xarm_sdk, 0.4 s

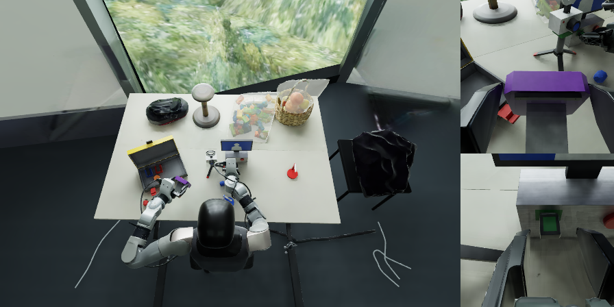R 416 -34 46, 89 2 -45, 2 -100 1, 37. L 269 194 154, 81 -47 -34, -50 -87 1, 68. Camera -144 -41 1193, 47 1 -88, 1 -100 0
right.set_servo_cartesian([416.3, -34.0, 46.4, 179.3, -63.5, 2.0])
right.set_gripper_position(373)
left.set_servo_cartesian([268.9, 194.3, 153.7, 178.3, -69.9, -28.2])
left.set_gripper_position(691)

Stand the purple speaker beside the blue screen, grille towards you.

right.set_servo_cartesian([387.7, -33.6, 61.2, 179.9, -63.0, 1.8])
right.set_gripper_position(383)
left.set_servo_cartesian([268.9, 194.2, 153.9, 178.1, -69.9, -28.1])
left.set_gripper_position(273)
